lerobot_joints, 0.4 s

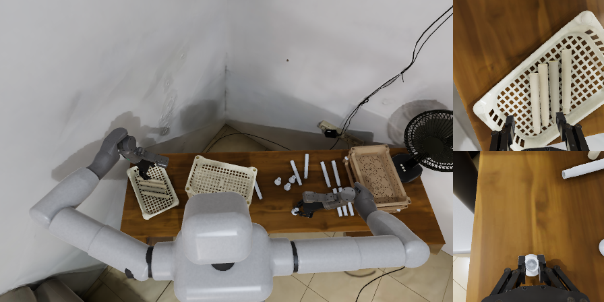R joints -8 91 -37 -90 35 -30 54, 236 -340 32, 0 70 -71, 100 1 0, 16. L joints -113 62 129 -93 -25 11 -70, 408 314 121, -3 -17 -98, -98 19 0, 55. Camera -84 2 1246, 46 -3 -89, -3 -100 1
{"right_j1.pos": -8.3, "right_j2.pos": 90.8, "right_j3.pos": -36.8, "right_j4.pos": -90.1, "right_j5.pos": 35.2, "right_j6.pos": -30.1, "right_j7.pos": 53.9, "right_grip.pos": 22, "left_j1.pos": -113.4, "left_j2.pos": 61.7, "left_j3.pos": 128.5, "left_j4.pos": -93.3, "left_j5.pos": -24.6, "left_j6.pos": 11.4, "left_j7.pos": -69.8, "left_grip.pos": 76}

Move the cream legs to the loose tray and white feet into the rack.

{"right_j1.pos": -1.9, "right_j2.pos": 90.0, "right_j3.pos": -32.6, "right_j4.pos": -96.8, "right_j5.pos": 39.6, "right_j6.pos": -19.9, "right_j7.pos": 56.4, "right_grip.pos": 0, "left_j1.pos": -113.4, "left_j2.pos": 61.7, "left_j3.pos": 128.5, "left_j4.pos": -93.3, "left_j5.pos": -24.6, "left_j6.pos": 11.4, "left_j7.pos": -69.8, "left_grip.pos": 77}
